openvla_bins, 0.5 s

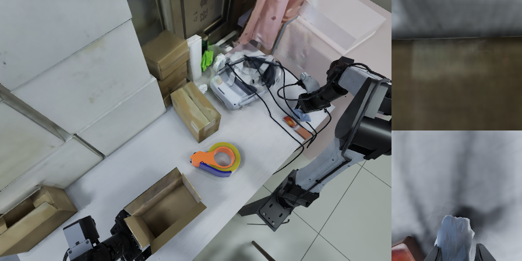R 403 -83 819, -17 26 95, 96 -19 23, 22. L -142 285 633, 56 -12 82, -62 -71 33, 95. Camera 750, 0 -41 -91

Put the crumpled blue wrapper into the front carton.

122 120 94 126 122 116 46 128 128 128 128 128 128 229
